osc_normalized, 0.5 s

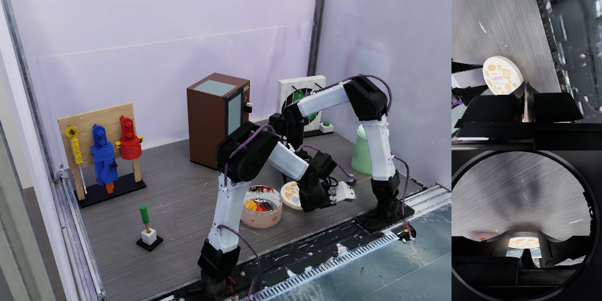R 262 -144 40, -12 5 -99, -38 -92 0, 68. L 112 -96 40, 19 -57 -80, -81 37 -45, 0. Camera -624 606 853, 75 -40 -52, -47 -88 0

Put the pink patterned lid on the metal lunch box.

[-0.034, -0.002, 0.011, 0.003, 0.023, -0.003, -0.52, -0.005, 0.003, 0.002, -0.007, -0.004, 0.004, 1.00]
